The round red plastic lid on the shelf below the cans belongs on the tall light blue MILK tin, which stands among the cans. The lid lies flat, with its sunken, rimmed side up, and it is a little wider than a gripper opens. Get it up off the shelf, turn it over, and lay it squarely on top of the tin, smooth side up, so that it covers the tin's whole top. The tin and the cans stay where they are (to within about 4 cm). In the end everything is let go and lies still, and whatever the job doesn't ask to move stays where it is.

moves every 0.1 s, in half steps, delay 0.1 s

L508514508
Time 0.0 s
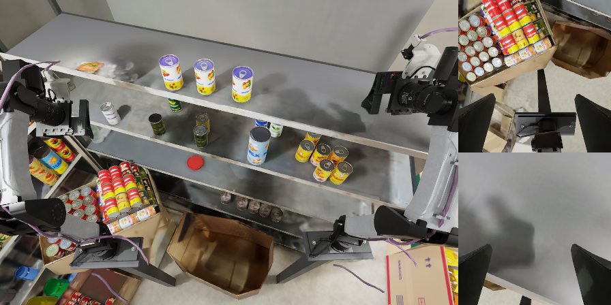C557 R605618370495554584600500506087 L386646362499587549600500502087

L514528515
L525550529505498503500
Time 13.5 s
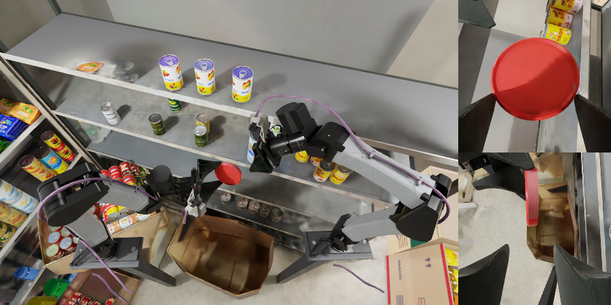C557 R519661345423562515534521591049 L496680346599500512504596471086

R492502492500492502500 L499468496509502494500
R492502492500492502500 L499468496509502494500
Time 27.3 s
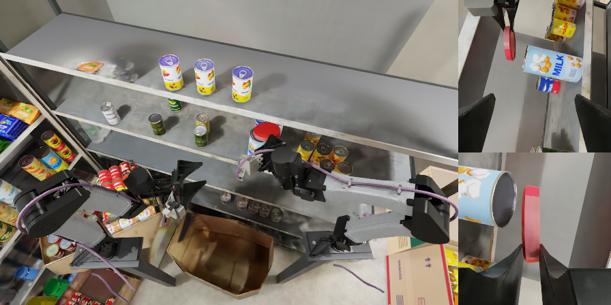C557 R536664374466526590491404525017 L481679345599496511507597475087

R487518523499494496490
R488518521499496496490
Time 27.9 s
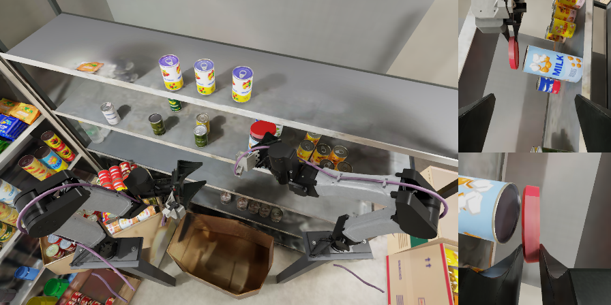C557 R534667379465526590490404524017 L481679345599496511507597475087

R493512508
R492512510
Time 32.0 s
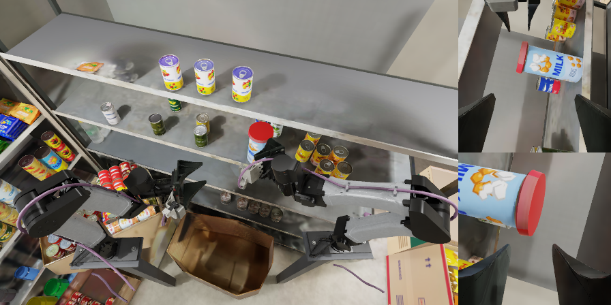C557 R536669369463528589486404524046 L481679345599496511507597475087

R518498480
R516498478
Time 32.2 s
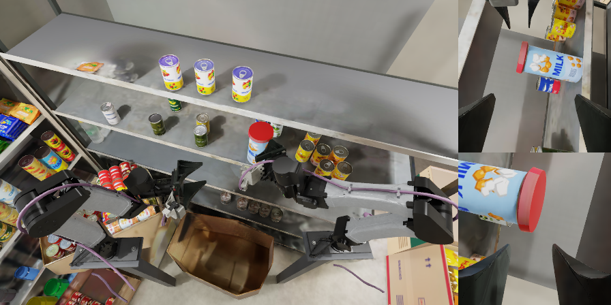C557 R537669368464528589486404524046 L481679345599496511507597475087

R516496478499504504500
R516496480499504506500
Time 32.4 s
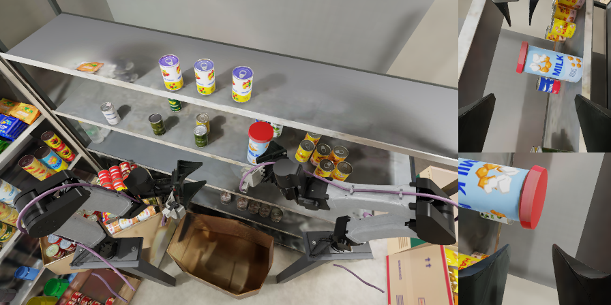C557 R537670367464528589485404525046 L481679345599496511507597475087

R514496487501504506500
R511496494501504506500
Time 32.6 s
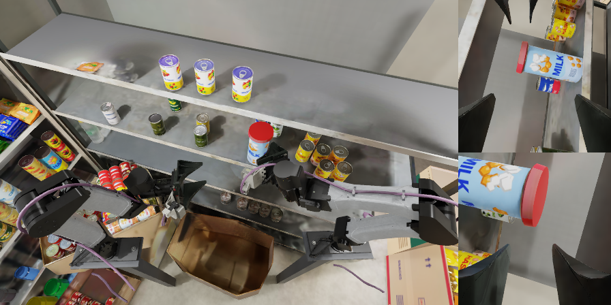C557 R538669366464528589486404525046 L481679345599496511507597475087

R509498496
R507498496
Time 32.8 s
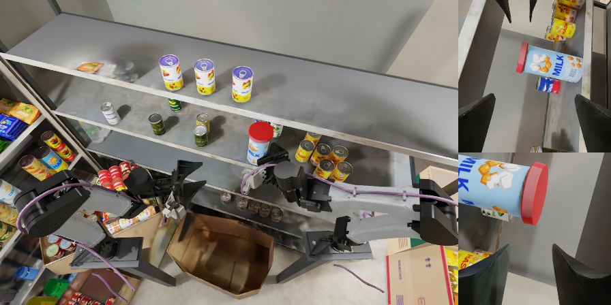C557 R538669365464528589486404525046 L481679345599496511507597475087

R507498496
R507498494
R507498494
R507498494
R507498496
R507498496
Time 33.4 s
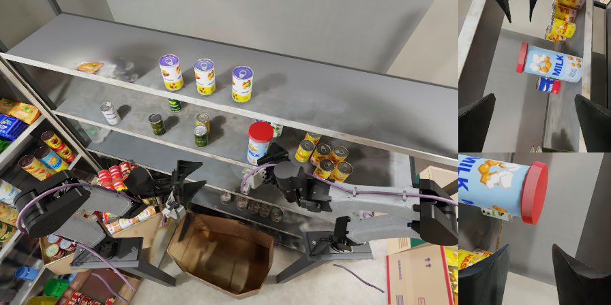C557 R538669365464528589486404525046 L481679345599496511507597475087

R505498497
R505496497
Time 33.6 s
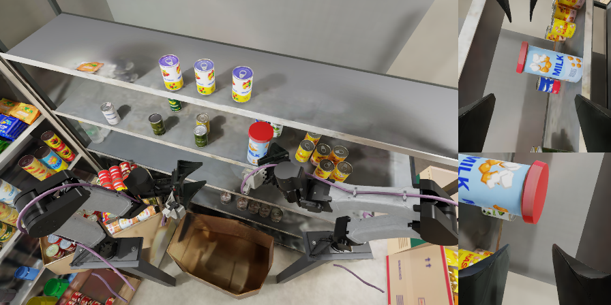C557 R538669365465528589487404525046 L481679345599496511507597475087

R505496497
R505496497
R505498497
R503498497
R503498497
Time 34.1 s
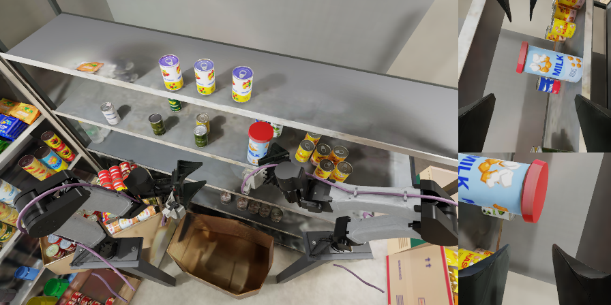C557 R539669365465528589487404525046 L481679345599496511507597475087

hold
hold
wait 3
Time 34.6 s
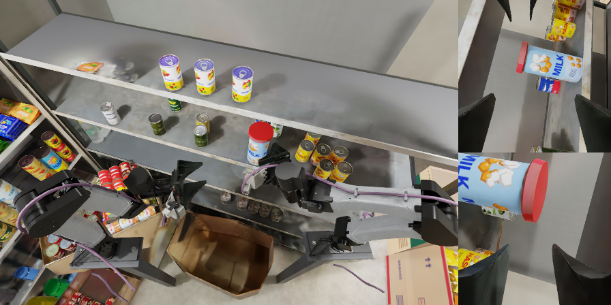C557 R539669365465528589487404525046 L481679345599496511507597475087

hold
hold
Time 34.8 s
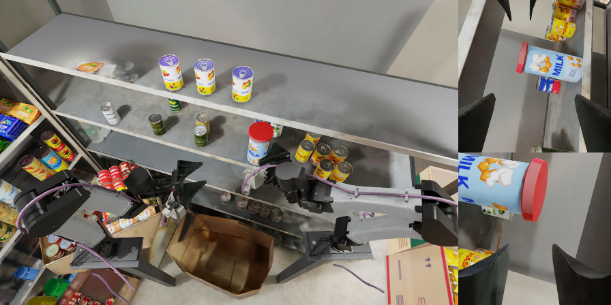C557 R539669365465527589488404525046 L481679345599496511507597475087

hold
hold
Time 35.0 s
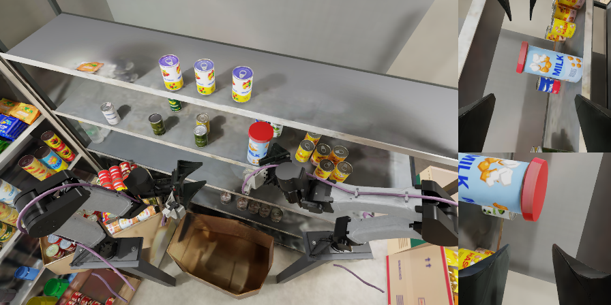C557 R539669365465527589488404525046 L481679345599496511507597475087

hold
hold
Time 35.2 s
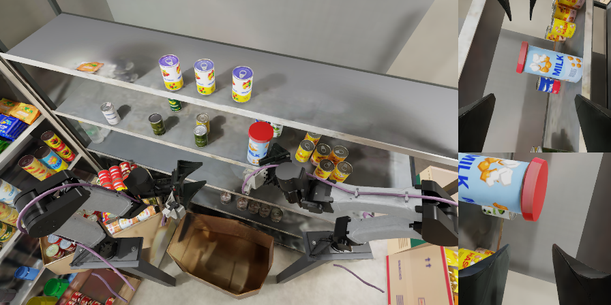C557 R539669365465527589488404525046 L481679345599496511507597475087

hold
hold
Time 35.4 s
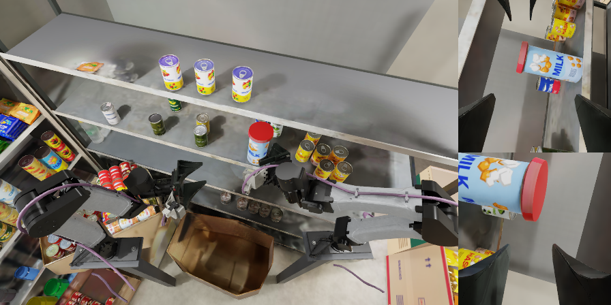C557 R539669365465527589488404525046 L481679345599496511507597475087

hold
hold
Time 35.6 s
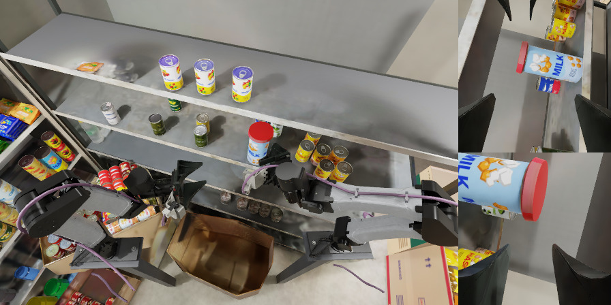C557 R539669365465527589488404525046 L481679345599496511507597475087

hold
hold
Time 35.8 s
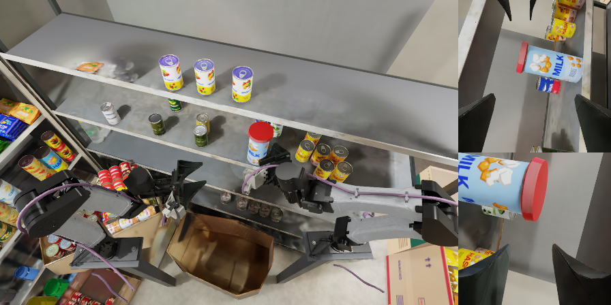C557 R539669365465527589488404525046 L481679345599496511507597475087

done
